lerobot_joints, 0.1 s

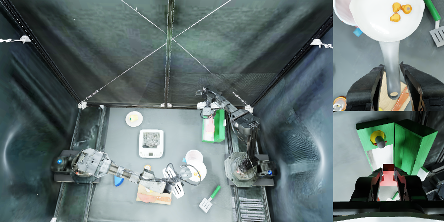R joints -61 27 -6 1 98 -137, 317 -296 100, -45 -24 -86, -16 -93 34, 22. L joints -16 25 -15 26 59 -57, -82 -82 167, 24 -46 -85, -87 -50 2, 23. Camera -206 16 1263, 43 -2 -90, 2 -100 3
{"right_j1.pos": -61.4, "right_j2.pos": 27.5, "right_j3.pos": -5.6, "right_j4.pos": 1.0, "right_j5.pos": 98.2, "right_j6.pos": -137.3, "right_grip.pos": 36, "left_j1.pos": -15.9, "left_j2.pos": 25.1, "left_j3.pos": -14.9, "left_j4.pos": 25.6, "left_j5.pos": 58.7, "left_j6.pos": -56.5, "left_grip.pos": 37}

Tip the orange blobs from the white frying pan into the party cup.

{"right_j1.pos": -61.5, "right_j2.pos": 27.5, "right_j3.pos": -5.6, "right_j4.pos": 1.0, "right_j5.pos": 98.3, "right_j6.pos": -137.4, "right_grip.pos": 0, "left_j1.pos": -16.0, "left_j2.pos": 24.3, "left_j3.pos": -14.5, "left_j4.pos": 25.8, "left_j5.pos": 58.2, "left_j6.pos": -56.6, "left_grip.pos": 0}
